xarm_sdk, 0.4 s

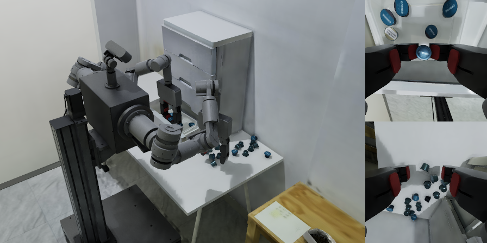R 466 -174 69, 5 2 -100, -31 95 0, 106. L 453 214 78, 8 1 -100, 1 -100 0, 3. Camera -550 -1267 1316, 49 67 -56, 81 -59 0
right.set_servo_cartesian([466.4, -174.1, 69.4, 179.8, 3.2, -162.2])
right.set_gripper_position(850)
left.set_servo_cartesian([452.8, 214.5, 77.7, -179.8, -4.4, 0.7])
left.set_gripper_position(23)

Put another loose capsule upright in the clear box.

right.set_servo_cartesian([469.3, -177.0, 36.6, 180.1, 6.0, -162.5])
left.set_servo_cartesian([456.1, 215.6, 47.6, -180.1, -4.3, 3.4])
left.set_gripper_position(0)
